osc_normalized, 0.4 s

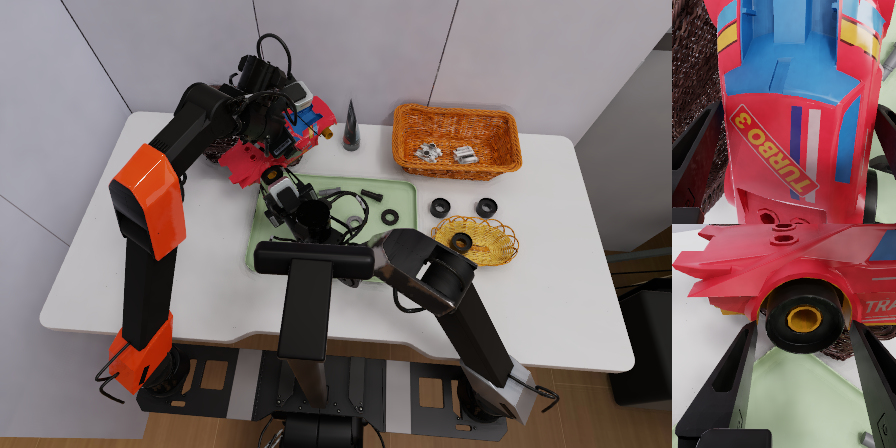R 353 123 138, 81 58 -6, 58 -79 21, 55. L 436 108 190, 57 -23 -79, -70 -64 -32, 90. Camera -109 -34 799, 49 3 -87, 8 -100 1

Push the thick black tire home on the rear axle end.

[-0.060, -0.034, -0.007, 0.004, -0.004, -0.005, -0.18, -0.004, -0.008, 0.002, -0.001, 0.001, -0.010, -0.07]
